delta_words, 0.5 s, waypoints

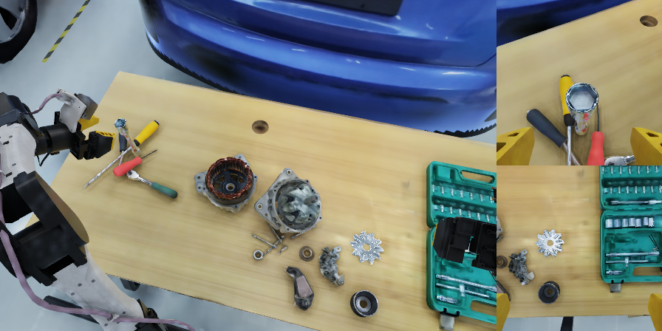R 361 510 137, 13 90 43, 97 -2 -25, 94. L -349 652 454, 56 56 61, 74 -1 -67, 66. Camera 824, 0 88 48, 100 0 0

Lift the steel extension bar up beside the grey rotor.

L right 26 down 27 away 32 tipaway 1 tipright 1 close 1
